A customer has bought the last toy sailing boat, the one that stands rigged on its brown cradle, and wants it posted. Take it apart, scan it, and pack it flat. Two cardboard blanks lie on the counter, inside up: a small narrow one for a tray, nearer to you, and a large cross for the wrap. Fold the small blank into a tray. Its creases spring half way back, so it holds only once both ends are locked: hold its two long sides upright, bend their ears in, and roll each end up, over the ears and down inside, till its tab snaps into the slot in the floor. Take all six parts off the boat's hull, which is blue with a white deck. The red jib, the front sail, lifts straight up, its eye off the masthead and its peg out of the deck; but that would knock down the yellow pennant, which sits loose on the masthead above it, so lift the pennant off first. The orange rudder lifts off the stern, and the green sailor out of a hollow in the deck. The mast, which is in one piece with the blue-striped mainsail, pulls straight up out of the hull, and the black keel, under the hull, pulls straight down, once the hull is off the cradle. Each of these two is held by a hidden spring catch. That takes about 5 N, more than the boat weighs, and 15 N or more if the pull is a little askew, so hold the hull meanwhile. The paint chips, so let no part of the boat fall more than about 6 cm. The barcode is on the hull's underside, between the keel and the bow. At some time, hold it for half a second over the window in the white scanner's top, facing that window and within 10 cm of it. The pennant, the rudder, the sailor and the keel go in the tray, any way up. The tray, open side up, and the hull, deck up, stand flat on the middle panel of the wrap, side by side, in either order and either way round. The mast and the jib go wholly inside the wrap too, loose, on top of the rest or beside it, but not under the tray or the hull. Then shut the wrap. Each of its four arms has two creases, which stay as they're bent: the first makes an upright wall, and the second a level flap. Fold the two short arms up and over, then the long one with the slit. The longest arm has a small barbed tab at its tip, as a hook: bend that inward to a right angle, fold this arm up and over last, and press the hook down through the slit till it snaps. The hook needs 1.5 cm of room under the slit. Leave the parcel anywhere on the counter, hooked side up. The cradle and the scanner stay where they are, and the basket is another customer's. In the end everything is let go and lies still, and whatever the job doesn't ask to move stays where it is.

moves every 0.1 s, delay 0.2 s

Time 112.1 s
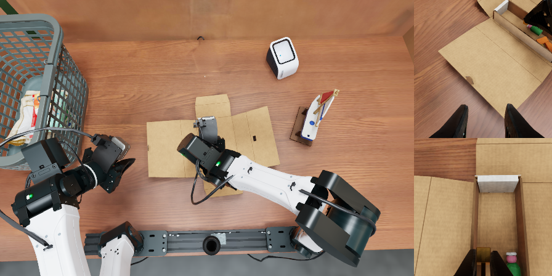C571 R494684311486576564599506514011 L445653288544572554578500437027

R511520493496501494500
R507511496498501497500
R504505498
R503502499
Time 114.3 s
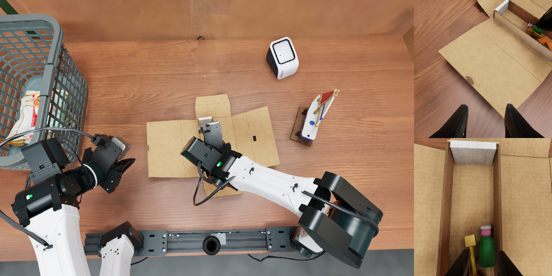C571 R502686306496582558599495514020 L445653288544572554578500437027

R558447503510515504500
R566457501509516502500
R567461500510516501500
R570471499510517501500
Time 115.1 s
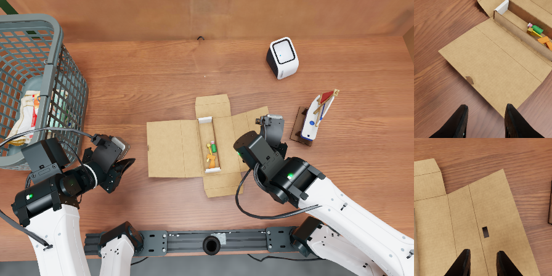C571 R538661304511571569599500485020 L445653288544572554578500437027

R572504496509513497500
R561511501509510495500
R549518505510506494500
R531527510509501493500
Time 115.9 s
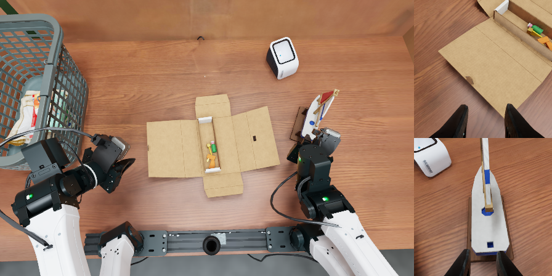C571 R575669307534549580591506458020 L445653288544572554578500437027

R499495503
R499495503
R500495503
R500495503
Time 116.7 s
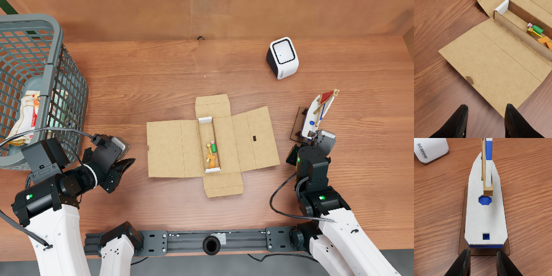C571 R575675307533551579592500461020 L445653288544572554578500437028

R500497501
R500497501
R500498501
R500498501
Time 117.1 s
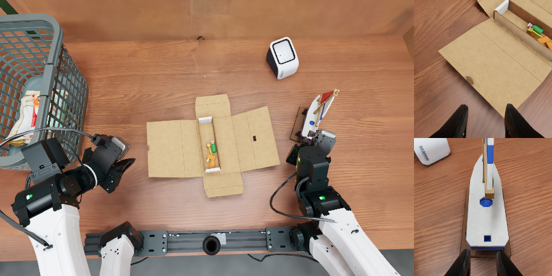C571 R575674307533550580592500461020 L445653288544572554578500437028

R500498501
R500498501
R500498501
R500498501
R500498501
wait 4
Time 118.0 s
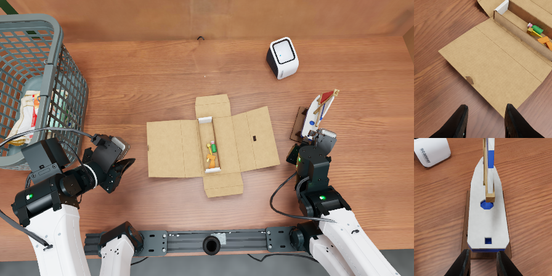C571 R575674308533550580592501461020 L445653288544572554578500437028

R504504505500498500540
R508507509499497500540
R507512511497496500524
R503517511495495499506
R500517512495495500500
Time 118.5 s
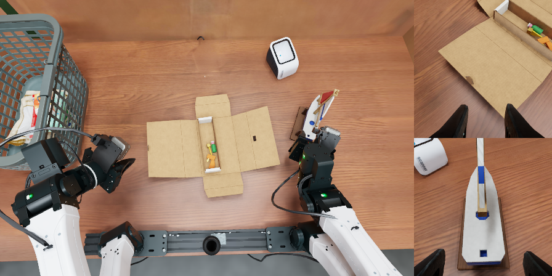C571 R578673310534548581592502460060 L445653288544572554578500437028

R501516512496496500500
R501513513497497501500
R502511513497497501500
R502511513497497501500
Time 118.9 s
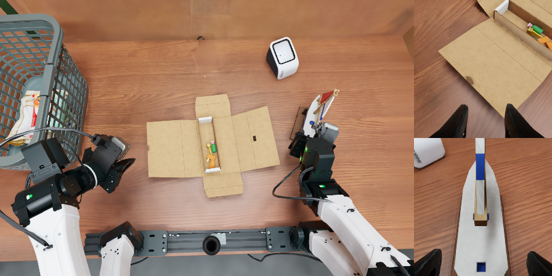C571 R580677313533551580592501462064 L445653288544572554578500437028

R502511513497497501500
R500509508498497501500
R498507504
R497504501
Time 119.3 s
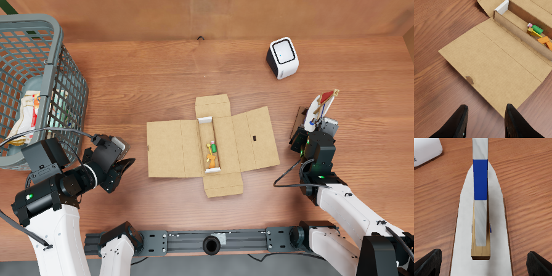C571 R581680318532553578593500462064 L445653288544572554578500437028

R498504500
R498503500
R498503500
R499503499
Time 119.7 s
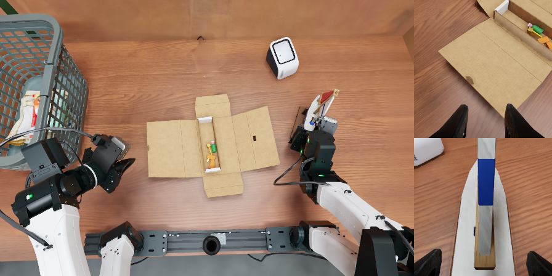C571 R581681319531553579593501463064 L445653288544572554578500437028

R499503499
R500502499
R500503498
R500502498
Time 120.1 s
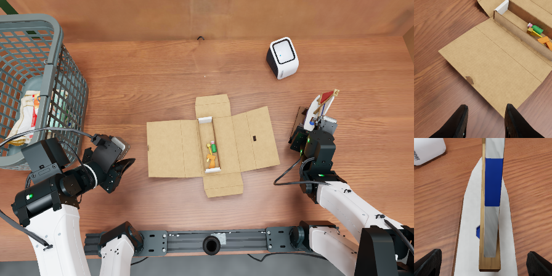C571 R581681319530554579593501464064 L445653288544572554578500437028

R500502498
R500502498
R500502498
R500502498
R500502498
R500502498499501500460
R500502498499501500460
R500502499499500500460
R501502499499500500460
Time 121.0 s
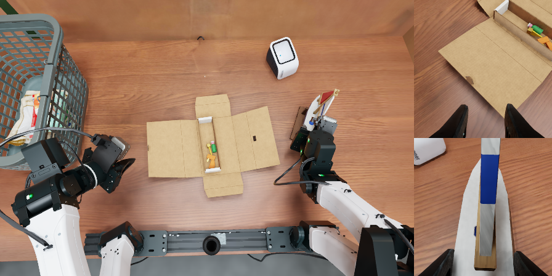C571 R581681319530554579593501464044 L445653288544572554578500437028

R500502499499500500460
R500502499
R500502499
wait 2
R501498501
R502495504
R502491506
R503489508
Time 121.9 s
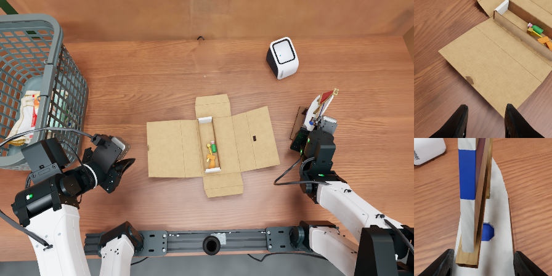C571 R581681319530554579593501464044 L445653288544572554578500437028

R504485509
R504481510
R504476510503500499490
R504471511505500499490
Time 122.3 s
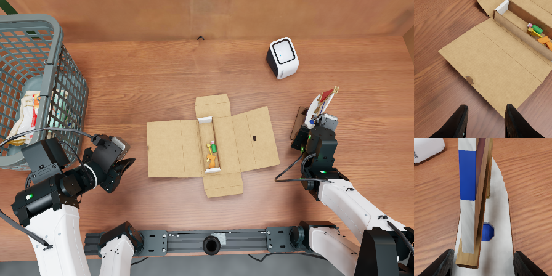C571 R581680320529556577593500464044 L445653288544572554578500437028

R504464511506501499490
R503458511507501499490
R503448513509501499490
R503440515511501499490
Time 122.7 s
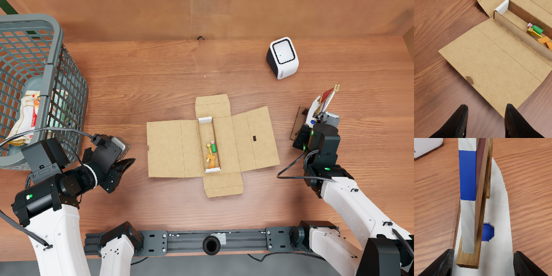C571 R582679319529561574594498465044 L445653288544572554578500437028

R500431526515498500490
R496428535517496500490
R489436555521489502490
R482447570524484503490
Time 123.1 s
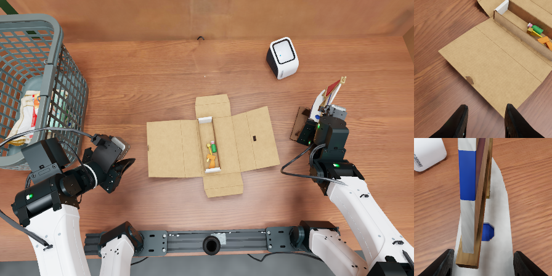C571 R582671320529561574594498465044 L445653288544572554578500437028

R477465578523480504490
R474476577522478504490
R474484574521479503490
R474488570520480503490
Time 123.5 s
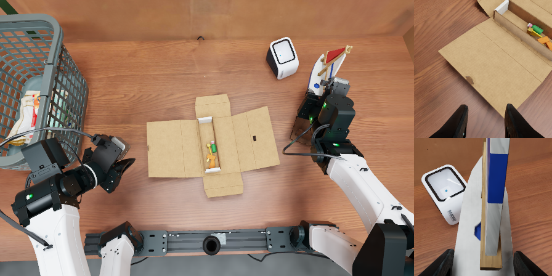C571 R577658343516542589597509479044 L445653288544572554578500437028

R479497553516484502490
R484503539512488501490
R490505525509493501490
R493503520508496500490
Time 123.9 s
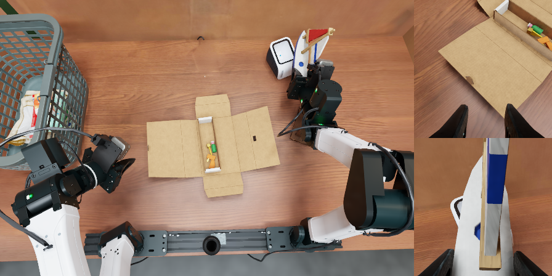C571 R570663362499528596599515497044 L445653288544572554578500437028

R496492515508497500490
R497483513508498500490
R497474512509498499490
R497472512509498499490
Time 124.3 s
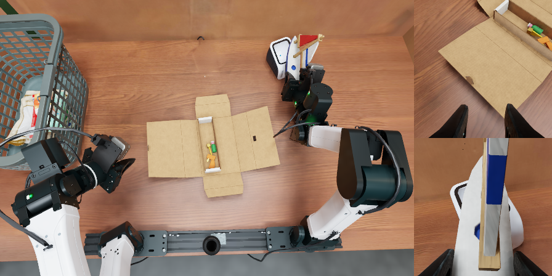C571 R569672365495529596599516500044 L445653288544572554578500437028

R498474511509498499490
R498474511509498499490
R498479509507499500490
R499489504503499500490
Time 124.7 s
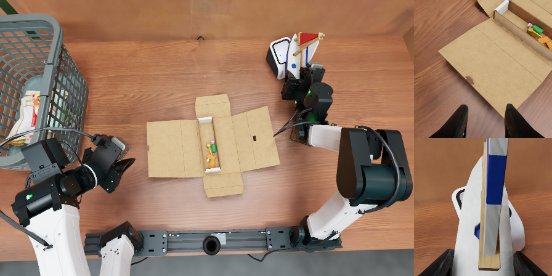C571 R569669367494525597599515502044 L445653288544572554578500437028

R500495501
R499496501
R500496501
R500497501
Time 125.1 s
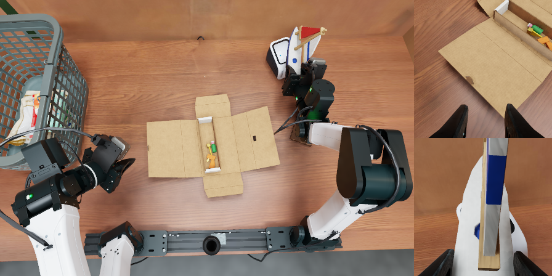C571 R568666368493522597599515503044 L445653288544572554578500437028

R500498500
hold
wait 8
L500500500500500500540
L500500500500500500540
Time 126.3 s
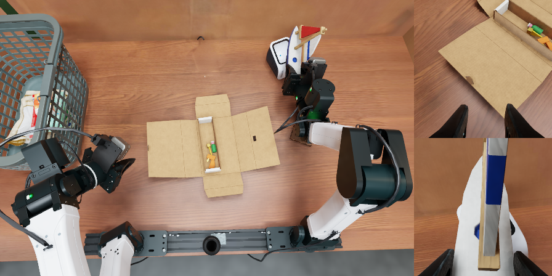C571 R568666368493521597599515503044 L445653288544572554578500437028

L500500500500500500521
hold
hold
hold
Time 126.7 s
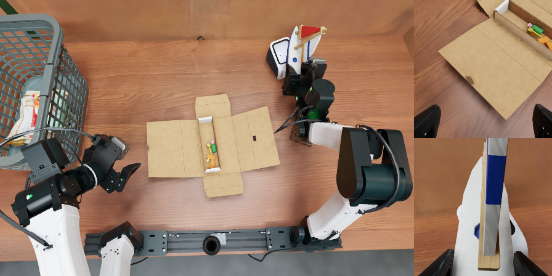C571 R568666368493521597599515503044 L445653288544572554578500437069

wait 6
R501486496
R502474492
R497465478498496502490
R493465466497493503490
R484481449493487506490
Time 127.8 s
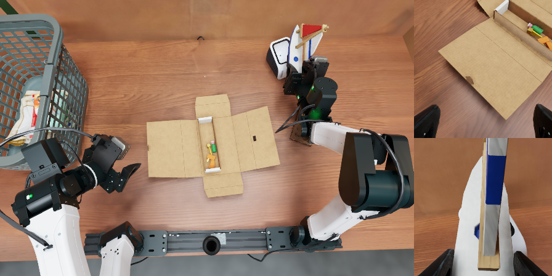C571 R568661367493523597599515503044 L445653288544572554578500437069

R477501438488483507490
R471516433484480509490
R468518433484478510490
R467517435486478510490
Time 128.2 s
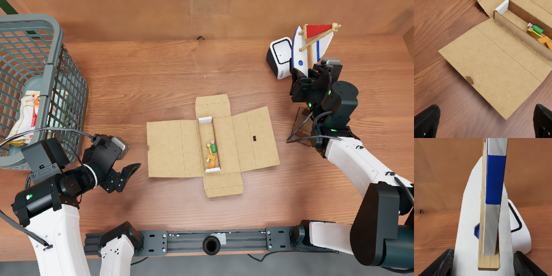C571 R565651351482528594597520512044 L445653288544572554578500437069

R467517436487477510490
R468521437487478509490
R468524437487478509490
R468526439487478510490
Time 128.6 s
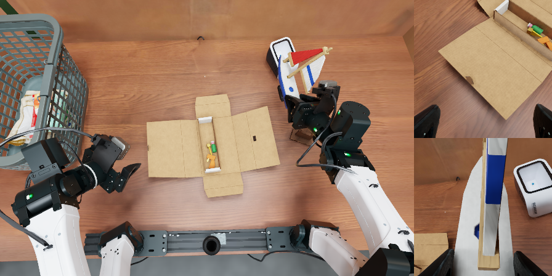C571 R558652333465537586592530525044 L445653288544572554578500437069

R469527440487478510490
R470528440487478510490
R470527440488478510490
R477520459492483508490
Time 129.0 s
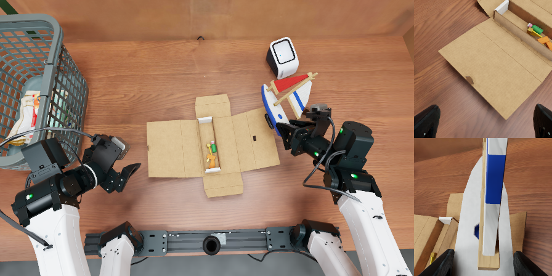C571 R550657313447544572584542536044 L445653288544572554578500437069

R484513477496489506490
R490510488497493505490 L521501501501503498500
R493511489496495504490 L541502501503506497500
R493513490495496504490 L556505499502507495500
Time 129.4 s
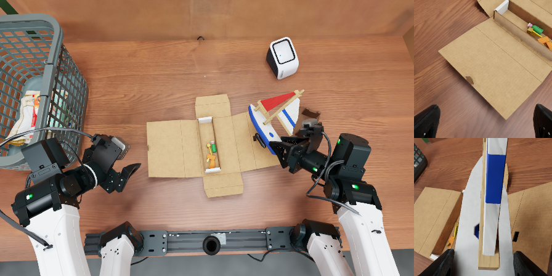C571 R544660301435546560575548544044 L446653289544572554577500436069

R494513490495496504490 L557508497499504493500
R495511492495497504490 L555510498496501493500
R497507495496498503490 L552512498495500494500
R498505497497499502490 L550512499496499494500
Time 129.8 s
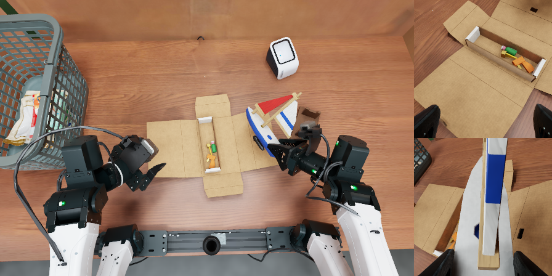C571 R543662299433545558573550546044 L465652289555565552566505425069

R499503499 L549512501496498495500
L549513502496498496500
L549513504497498497500
L548517504497498498500
